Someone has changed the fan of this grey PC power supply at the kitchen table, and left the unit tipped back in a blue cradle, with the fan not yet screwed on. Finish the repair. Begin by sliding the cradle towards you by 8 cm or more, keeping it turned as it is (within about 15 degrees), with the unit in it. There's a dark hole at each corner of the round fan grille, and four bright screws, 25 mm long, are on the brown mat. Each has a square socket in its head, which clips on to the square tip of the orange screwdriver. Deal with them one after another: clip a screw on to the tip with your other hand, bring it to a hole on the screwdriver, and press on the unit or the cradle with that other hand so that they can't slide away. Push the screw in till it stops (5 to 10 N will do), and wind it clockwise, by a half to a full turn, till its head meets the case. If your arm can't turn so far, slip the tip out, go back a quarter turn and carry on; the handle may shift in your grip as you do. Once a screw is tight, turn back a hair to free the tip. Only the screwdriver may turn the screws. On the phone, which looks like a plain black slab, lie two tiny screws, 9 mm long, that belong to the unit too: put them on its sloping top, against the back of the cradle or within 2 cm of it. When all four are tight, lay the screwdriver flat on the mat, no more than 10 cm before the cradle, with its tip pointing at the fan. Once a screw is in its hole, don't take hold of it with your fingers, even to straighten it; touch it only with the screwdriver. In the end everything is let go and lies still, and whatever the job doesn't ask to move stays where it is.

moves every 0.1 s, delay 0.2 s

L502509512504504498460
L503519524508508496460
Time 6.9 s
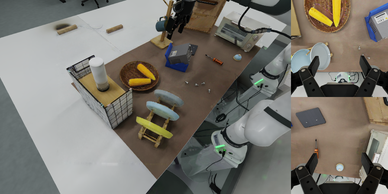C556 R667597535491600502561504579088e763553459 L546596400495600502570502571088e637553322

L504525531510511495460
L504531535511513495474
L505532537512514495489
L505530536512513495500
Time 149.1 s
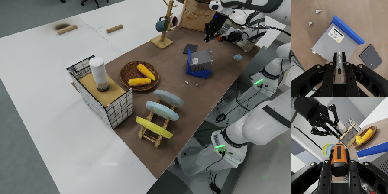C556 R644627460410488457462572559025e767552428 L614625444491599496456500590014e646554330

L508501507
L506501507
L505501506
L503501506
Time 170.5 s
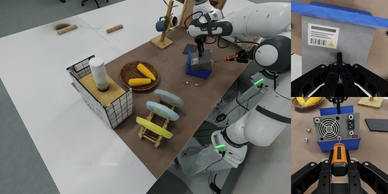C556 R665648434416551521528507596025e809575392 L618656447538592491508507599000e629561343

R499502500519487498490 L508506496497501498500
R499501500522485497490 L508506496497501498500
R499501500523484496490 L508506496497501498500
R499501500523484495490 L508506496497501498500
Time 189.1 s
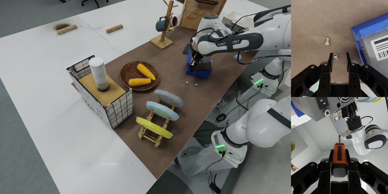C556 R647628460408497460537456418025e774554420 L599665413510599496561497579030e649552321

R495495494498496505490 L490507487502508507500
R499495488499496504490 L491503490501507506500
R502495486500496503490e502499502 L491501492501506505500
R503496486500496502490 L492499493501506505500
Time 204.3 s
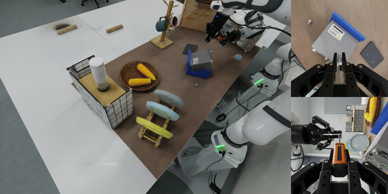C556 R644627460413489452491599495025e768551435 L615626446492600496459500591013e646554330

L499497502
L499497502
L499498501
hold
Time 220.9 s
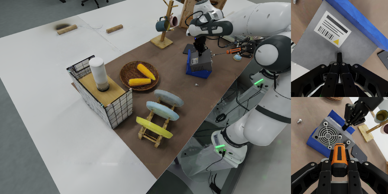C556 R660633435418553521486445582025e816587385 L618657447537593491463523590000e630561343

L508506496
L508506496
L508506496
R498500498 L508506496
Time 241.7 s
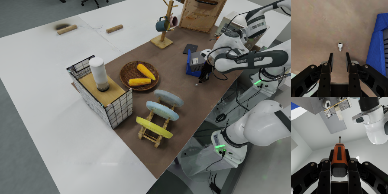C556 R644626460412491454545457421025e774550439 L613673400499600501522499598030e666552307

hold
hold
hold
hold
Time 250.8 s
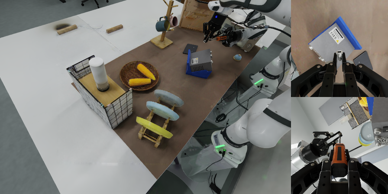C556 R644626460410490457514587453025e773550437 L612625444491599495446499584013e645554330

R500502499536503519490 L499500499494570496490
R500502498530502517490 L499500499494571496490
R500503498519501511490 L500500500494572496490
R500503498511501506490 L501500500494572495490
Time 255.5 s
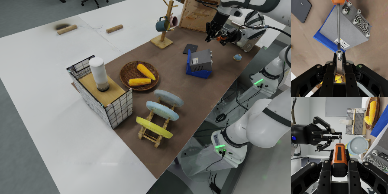C556 R645627460411489456489599497025e772550438 L616625446492600496545500411013e645554331

hold
hold
hold
hold
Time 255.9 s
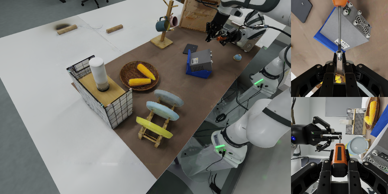C556 R645627460411489456489599497025e772550438 L616625446491600496546500411013e644554331

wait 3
L501501500
hold
L502501501
L502501501
L502501501
L502500501
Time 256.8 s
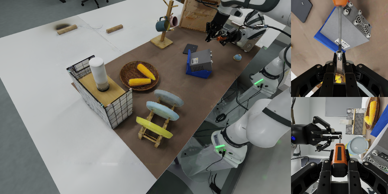C556 R645627460411489456489599497025e772550438 L616625446491599495546500411013e644554332

L502500501
L502500501
L501500501
L503500502
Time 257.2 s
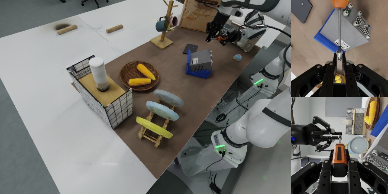C556 R645627460411489456489599497025e772550438 L617626446491599495546500411013e644554332

L504500503
L505501504
L506501504
L507502504
L507502504
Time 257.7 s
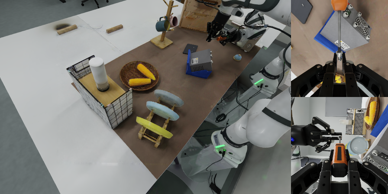C556 R645627460411489456489599497025e772550438 L618626447491599495546500411013e644554332

L506501504
L504501503
L504501503
L504501503
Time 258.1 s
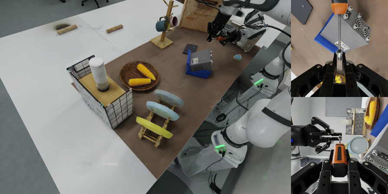C556 R645627460411489456489599496025e772550438 L618626447490599495546500411013e644554332

L504501503
L504501503
L504501503
L504501503
L504501502
L504501502
L503501502
L503500502
L503500502
L503500502
L503500502
L503500502
L503500502
L503500502
L503500502501500500523
L503500502501500500523
L503500502501500500523
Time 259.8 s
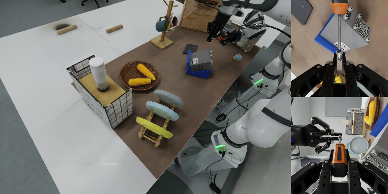C556 R645627460411489456489599496025e772550438 L619626448491599495546500411013e644555333

L499500500500500500512
R500501503 L492499498
R500501504 L489499497
R500501504 L490499497
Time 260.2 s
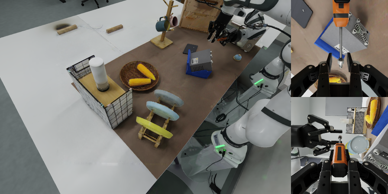C556 R644626459411488455489599496025e772550438 L622626449491600495546500411036e644555333

R500501504 L493499497
R500501504 L496499497
R500501504 L499499498
R500501504
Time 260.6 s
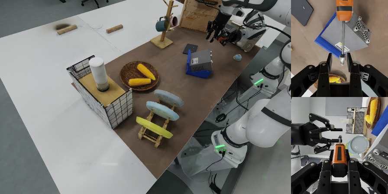C556 R644626459411488455489599496025e772550438 L619626448491600495547500412036e643555333

R506502506 L499490498
R511503507 L499481497
R517503508 L499475497
R522504508 L500473496
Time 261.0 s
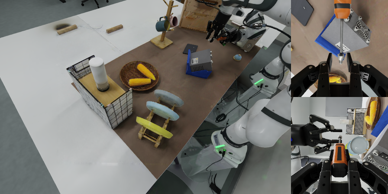C556 R645626461411488456489599496025e772550438 L619625449491600496547501412036e643555333

R520502505518502509490 L501480496
R516499501535504518490 L502488495
R512498496550505525490 L502495495
R510498494557505528490 L503499495
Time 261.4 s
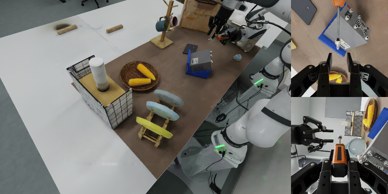C556 R648628465410489458484598509025e772550439 L619618449491600497547501412036e643555333

R509499493560506529490 L503499495
R508499493561506530490 L503499495
R508500492562506531490 L502499496
R508500493562506531490 L501499498
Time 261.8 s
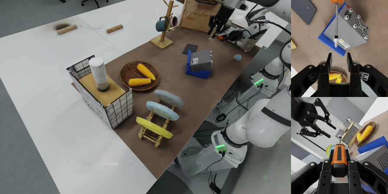C556 R648627465410489458463570561025e772550437 L619618449491600496546500411036e643555333

R508500493562506531490
R508500494562506531490
R510498479549506518490
R513496465535507506490
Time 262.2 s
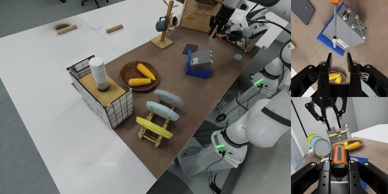C556 R648627465410489457456509589025e773550434 L620618448491599495546500411036e643555333

R514495460523508498490e547521410
R517493452521509493490e567534396 L495512500500500496500
R520491449519510490490 L491524500499500491500
R521489456515510491490 L490530501499500488500
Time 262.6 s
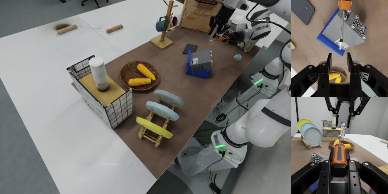C556 R649628456408497461462484591025e780554421 L619618448491599495546500411036e643555334

R522487456514511491490 L488539502499499485500
R523488458514511491490 L488544504500499483500
R521490464512510493490 L490541505501498485500
R520489463512511493490 L491542506501498485464
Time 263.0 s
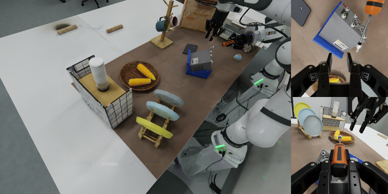C556 R651627442406514470467475591025e798564402 L616626447503600492545491411036e639556335

R518490463512512492490e557537490 L492542506501498485464
R514491466510510493490e543526499 L495537506501498486467
R514494463511511492490 L498541506501498485482
R516502464513512489490 L502545505501498484500
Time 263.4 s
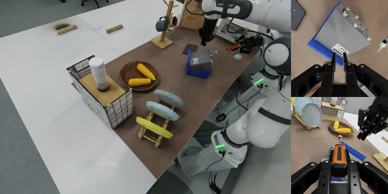C556 R656625430405526482473467591025e814575395 L612637447517598490544483412004e632559338

R518515469515513487490 L510549503501498484500
R520524472515513486490 L516551501501497484500
R514522482511509489490 L515538502502497488500
R513530490509508489490 L511525502502498493500
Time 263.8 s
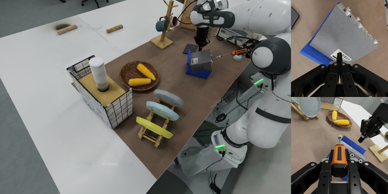C556 R661627420407538498481457588025e821577397 L614649447532594488542475413000e626562341

R512534497509508488490 L507514502502498497500
R513537500509509488490 L505508502503498499500
R511534498508508489490 L505507502503497500500
R508529498507506491490 L506508502502497500500
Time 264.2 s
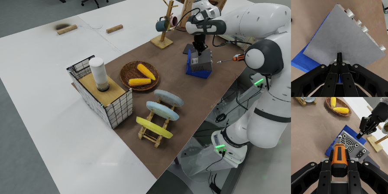C556 R666636417412546510484451586025e819574400 L616655446537592488540472413000e623563343

R504522500506505493490 L506509501502498500500
R500515503505504495490 L508509499
R496510504503503497490 L510510499501498499500
R496505504502503498490 L509508499
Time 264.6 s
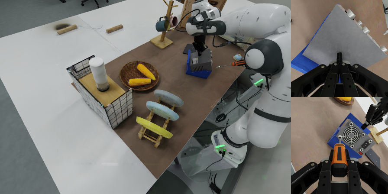C556 R669643416416551516484447583025e814571400 L616656446537592488540473413000e623563343

R495503504502502499490 L507507500
R494503504 L506505501
R493503504 L506505501
R493504504 L506505501
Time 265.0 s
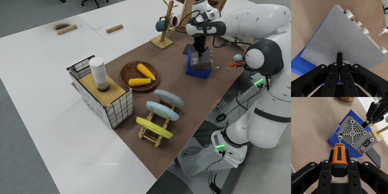C556 R668645417417552518485447583025e811570398 L617657446537592487540472413000e623563343

R492503503 L506505501
R491503502 L505505500
R493502502 L505505498
R494501502 L505505498
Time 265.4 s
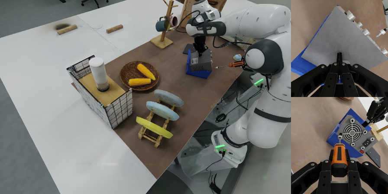C556 R666646417417553519485447583025e810571397 L618657447538592489541473413000e624563342

R496499501 L505505498
R497499501 L505505498
R498498500 L505505498
R498499501 L505505498
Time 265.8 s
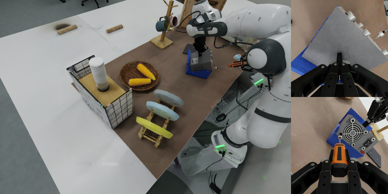C556 R666647417417553519485447583025e809571396 L618657447537592490542474413000e624563342

R498498501 L505505498
R498498501 L505505498
R498498501 L505505498
R499498501 L505505498
L505506498
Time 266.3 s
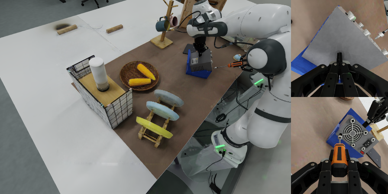C556 R665647417417553519485446583025e809571395 L618657447537592490542474413000e624563342

L505505498
L505505498
L505505498
L505505498
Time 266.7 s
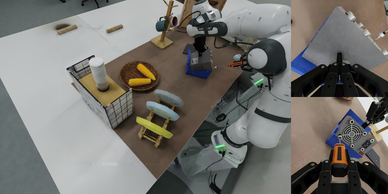C556 R665646417417552519485446583025e809572395 L618657447537592490542474413000e624563342

L505506498
R500502500 L506506497
R500502501 L506506497499501499500
R499502501 L507506496
R499502502 L508506496498501499500
R499502502 L508506496
R499502502 L508506496
R499502501 L508506496
R499502501 L508506496
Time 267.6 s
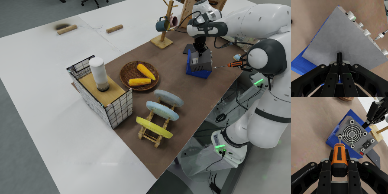C556 R664647418417552519485446583025e809572395 L618657447537592490542474413000e624563342

R499502501 L508506496
L508506496
L508506496
L508506496
